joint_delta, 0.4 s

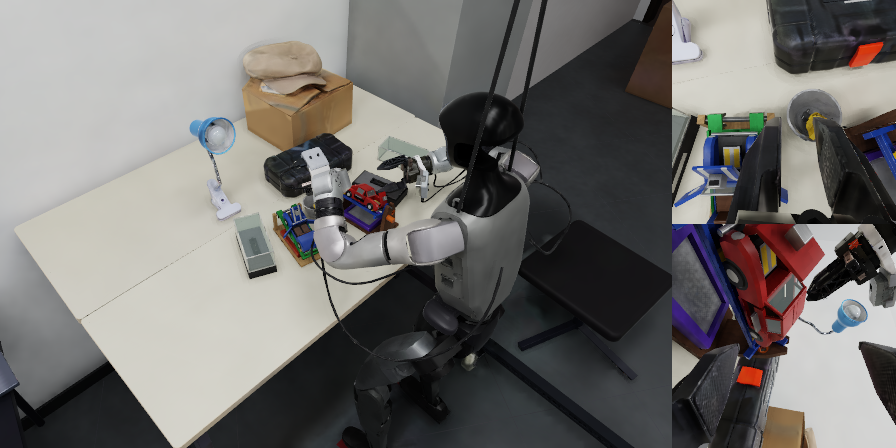R joints -30 -54 23 13 -52 -50 -13, 316 -86 114, 46 88 -15, -1 18 98, 82. L joints -65 38 -26 5 -92 62 49, 410 81 125, 72 -21 -66, -28 -96 0, 21. Camera -321 718 961, 50 -50 -71, -70 -71 0

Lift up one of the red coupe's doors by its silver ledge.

R479534516500495525527500 L500500500500500500500499
